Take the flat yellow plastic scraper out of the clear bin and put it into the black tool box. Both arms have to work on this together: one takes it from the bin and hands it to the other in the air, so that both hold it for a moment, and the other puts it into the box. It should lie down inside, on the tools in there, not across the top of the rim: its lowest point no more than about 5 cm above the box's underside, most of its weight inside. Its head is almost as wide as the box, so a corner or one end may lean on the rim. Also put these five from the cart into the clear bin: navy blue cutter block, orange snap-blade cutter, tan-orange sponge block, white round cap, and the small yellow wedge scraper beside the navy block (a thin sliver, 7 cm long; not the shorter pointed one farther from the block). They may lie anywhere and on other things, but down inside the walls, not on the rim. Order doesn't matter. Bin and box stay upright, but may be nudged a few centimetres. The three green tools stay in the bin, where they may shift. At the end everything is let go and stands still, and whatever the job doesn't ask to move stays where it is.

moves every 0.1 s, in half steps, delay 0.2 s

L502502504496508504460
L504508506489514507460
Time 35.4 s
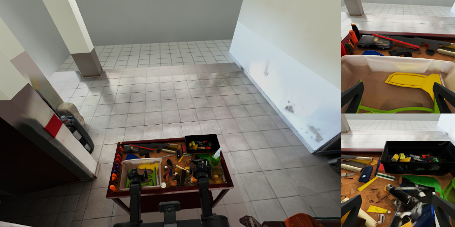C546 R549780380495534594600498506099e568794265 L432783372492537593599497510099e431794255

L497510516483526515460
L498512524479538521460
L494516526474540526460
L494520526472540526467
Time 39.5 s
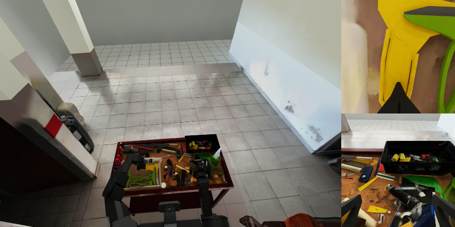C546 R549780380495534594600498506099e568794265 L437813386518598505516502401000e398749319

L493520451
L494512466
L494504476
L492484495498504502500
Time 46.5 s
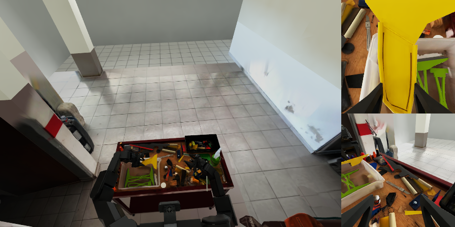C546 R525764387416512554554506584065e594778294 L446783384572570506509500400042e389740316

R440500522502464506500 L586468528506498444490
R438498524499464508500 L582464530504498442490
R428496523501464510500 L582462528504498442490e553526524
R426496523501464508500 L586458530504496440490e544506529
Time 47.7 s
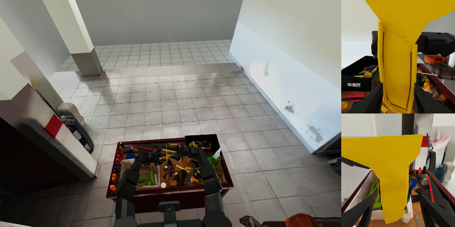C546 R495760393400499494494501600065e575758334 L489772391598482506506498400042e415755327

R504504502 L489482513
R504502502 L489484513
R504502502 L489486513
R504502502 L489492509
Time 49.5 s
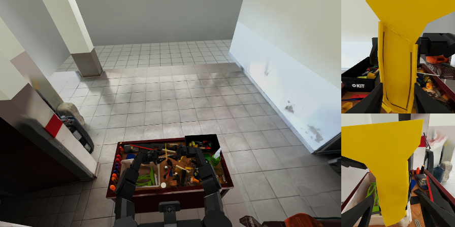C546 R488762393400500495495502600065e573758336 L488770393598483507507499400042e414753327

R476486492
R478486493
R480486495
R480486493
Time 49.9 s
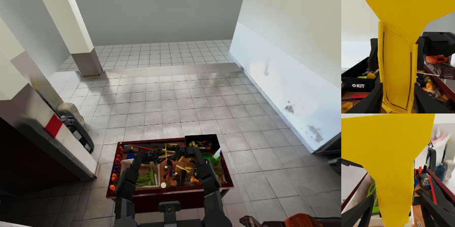C546 R487762394400501495495502600065e572757336 L488770393598483507507499400042e414753327

R480488493
R484488495502498504465
R492494497502500502465
R498496500502500500478
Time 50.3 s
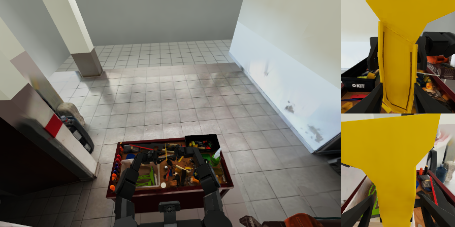C546 R485761393400500494494502600058e572757337 L488770393598483507507499400042e414753327

R500498500502500500488
R500498500500500500488
R498498500500500500488
hold
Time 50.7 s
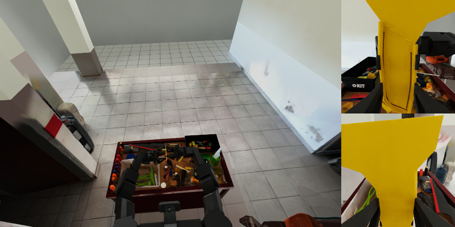C546 R485761393400500494494502600042e571757337 L488770393598483507507499400042e414753327

hold
hold
hold
L500498500500502498514
L502498500500502498514
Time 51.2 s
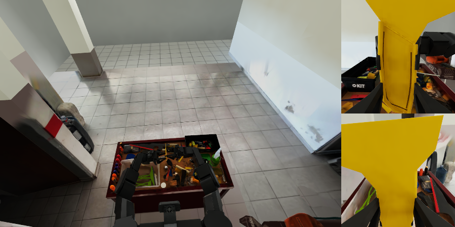C546 R484761393400500494494502600042e571757337 L488770393598483507507499400042e414753327

L502502502500500502512
hold
R504502502
R504502502
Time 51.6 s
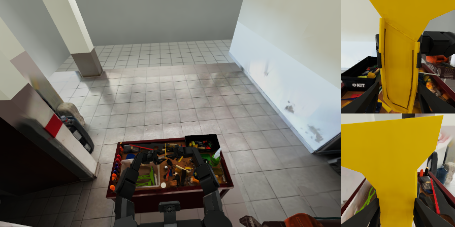C546 R484761393400499494494501600042e571757337 L488770393598483507507499400055e414753328

R504502502
R514502503 L478504497
R526502504 L456508495500500502500
R557508522503508484490 L451524487498500524500
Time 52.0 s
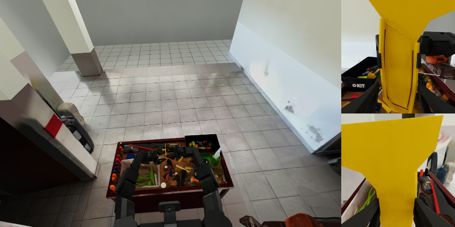C546 R484761393400499494494501600042e571757337 L487770393598481507507499400055e413753327

R584516540504516472490e572462501 L449524483497498538500
R612520558509524458490e592446500 L478498474501498540500
R616526560510526447490 L508506464501500550500e456504467
R602518557509524451490 L523510455501504552500e457484481
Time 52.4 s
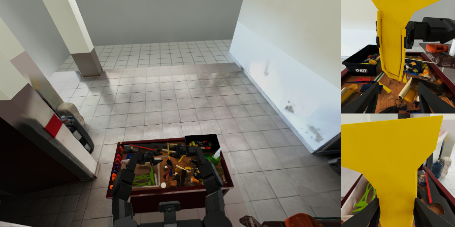C546 R493762397401511501501501600042e577753337 L480774392600502508508498400055e408752324

R597518555509522451490 L516526447500510562500
R600516559509524451490 L517506455500508556500
R608518559509526451490 L525498458502508558500
R608520557509526451490 L527496456502508556500
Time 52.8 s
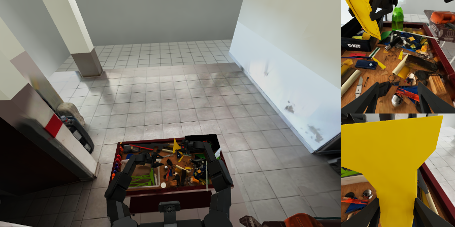C546 R512767410412544519517492598042e589744337 L482780385591541508510496401055e401751320

R606520557509524451490 L525498454500508554500
R608518559507526448490 L523502453500508554500
R614518564507530448490 L525500456499508552500
R618524560505528450490 L528496464499508538500
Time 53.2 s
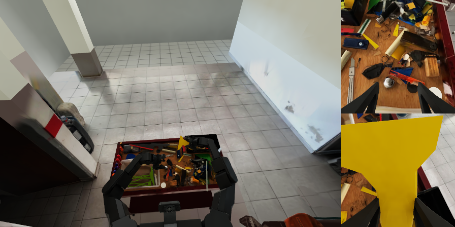C546 R533771423442572539530475592042e593735339 L485783378560579506511499401055e400743325

R619530556503528452490 L536494470500510524500
R616546558505528454490 L530494478499508512500
R607562553503524460490 L521492487500506500500
R582584537498518470490 L513490493
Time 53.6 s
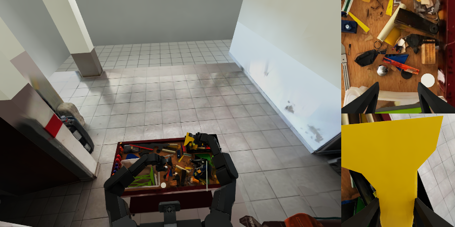C546 R556775437479583552535457583042e591728343 L487784374541591504510499400055e402740329

R558592528498514476490 L510492495
R535592510497508486490 L510492495e499482508
R522588497494506494490 L510492495e499478510
R518572493494504496490 L500494496
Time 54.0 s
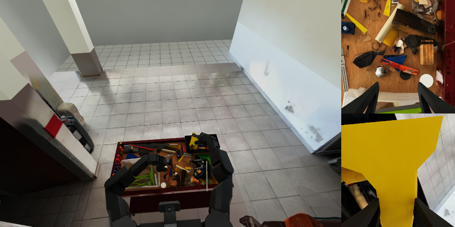C546 R567790444496583555535450579042e583725347 L488784374543590503510499400055e403739329

R515564489494504496490 L500498496
R513542491496504496490
R513530491496502496490
R511520493
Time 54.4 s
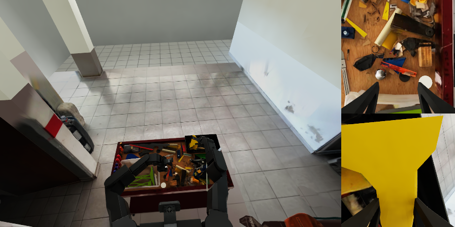C546 R568799444497584555536450579042e576725350 L489783373542591503508500400055e403737330

R509516493
R504512494
R506512494 L496500502
R504510494 L496500502
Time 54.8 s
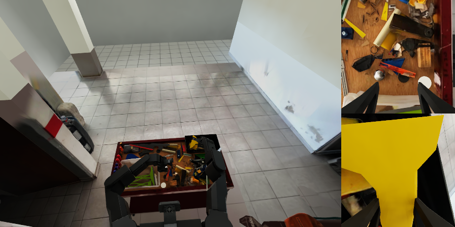C546 R568801444497584554536450579042e574726350 L489783373542590503508499400055e403737330

R506510494
R504508496
R504506496
R502504498
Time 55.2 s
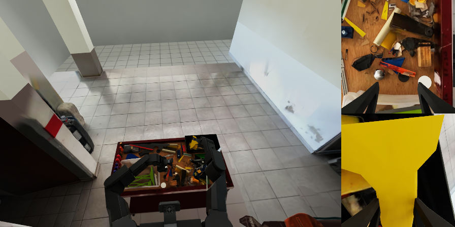C546 R569801444498584554536450579042e574726350 L489783373542591503508499400055e403737330

R500504498
hold
hold
hold
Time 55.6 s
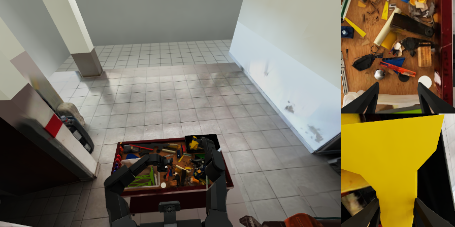C546 R569802443499584554536450579042e574726351 L489783373542591503508500400055e403737330

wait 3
R500500500500500500514 L509510485500500504494
R500500500500500500511 L518520469499500508494
R500488496500500500508 L539544432499504514500
R501480492 L556564408499504520500
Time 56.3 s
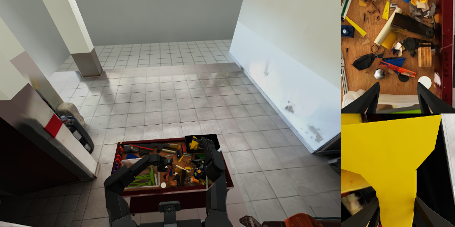C546 R570802443499584554536450579051e575726350 L489783372540591504510500401049e404738330

R505452490 L567582398495510516500e546546505
R521428485 L570580412497512510500e551538509
R517400481506498502500 L539564450499508510500
R506386476506498502500 L526548470498504504500
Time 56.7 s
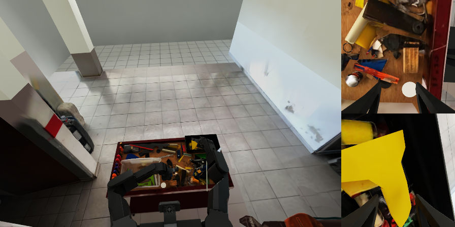C546 R567798441500586551535452580051e581728347 L495796359528596503511500401049e407743330

R497390454508496503500 L517530485
R499404428506496502500 L515516491
R509438428504496500500 L512510497e511492511
R509456449506496500500 L512508499e511488513
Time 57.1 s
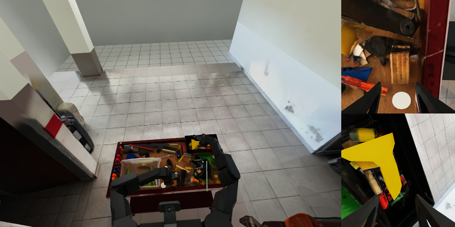C546 R568778432499586552537452580051e597729339 L498803354525597503509501400049e410746330

R502472476 L508504501
R503484492 L510498505
R512494499 L512500503
R514496499 L508502501
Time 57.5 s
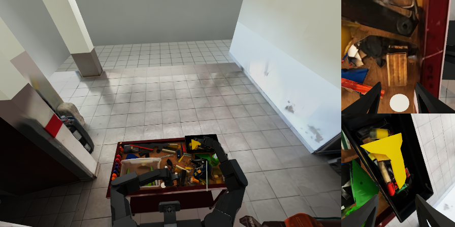C546 R568772423497585553534451580051e605733331 L498804353525597502509500400049e411745331

R514496501 L504502500
R514496501
R514496501
R510496501
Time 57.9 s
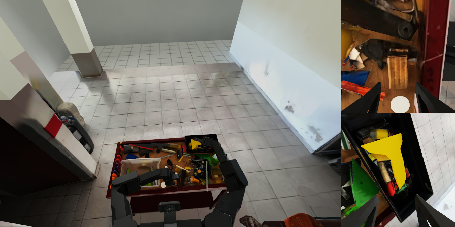C546 R568772423498585553534451580051e605732331 L499804354525597502509500400049e412745331

R506498500
hold
hold
hold
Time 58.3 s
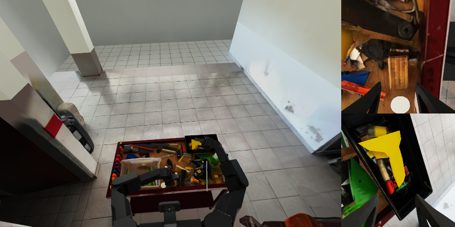C546 R569772423498585553535451580051e606732331 L499804354525597503509500400049e412745332

L504514498
L510526501500496500500
L508540499
L504550496498496500500
L497550490
L495538492
